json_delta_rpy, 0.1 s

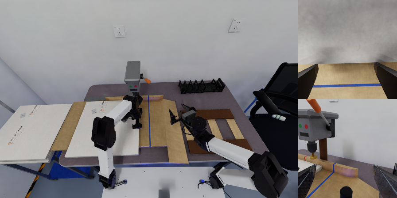R 350 -94 253, 89 46 2, 46 -89 1, 87. L 349 140 88, -1 -16 -99, 100 3 -1, 87. Camera -119 55 863, 67 2 -75, 0 -100 -3

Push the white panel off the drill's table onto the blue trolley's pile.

{"right": {"position": {"x": -0.3, "y": 0.4, "z": 0.4}, "rotation": {"roll": -0.2, "pitch": 0.1, "yaw": 0.1}, "grip": 1.00}, "left": {"position": {"x": -0.5, "y": 10.8, "z": -0.6}, "rotation": {"roll": 0.7, "pitch": 0.0, "yaw": 0.0}, "grip": 1.00}}
